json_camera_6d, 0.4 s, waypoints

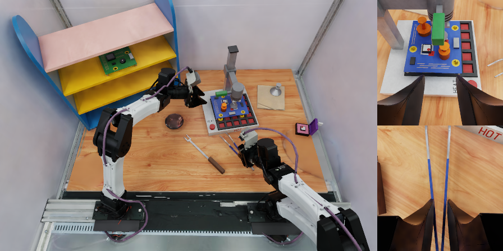R 224 121 978, -41 -28 86, 85 -47 25, 19. L 64 -122 995, 96 -4 29, 19 84 -51, 42. Camera 966, -4 -52 -85
{"right": {"position": [0.224, 0.121, 0.978], "rotation": [-0.332, -0.837, -0.435, 0.847, -0.467, 0.253], "gripper": 0.019}, "left": {"position": [0.064, -0.122, 0.995], "rotation": [0.219, -0.541, -0.812, 0.192, 0.840, -0.508], "gripper": 0.042}}

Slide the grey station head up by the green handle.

{"right": {"position": [0.224, 0.120, 0.978], "rotation": [-0.333, -0.837, -0.434, 0.845, -0.469, 0.257], "gripper": 0.016}, "left": {"position": [0.096, -0.137, 0.992], "rotation": [0.138, -0.541, -0.830, 0.161, 0.839, -0.520], "gripper": 0.042}}
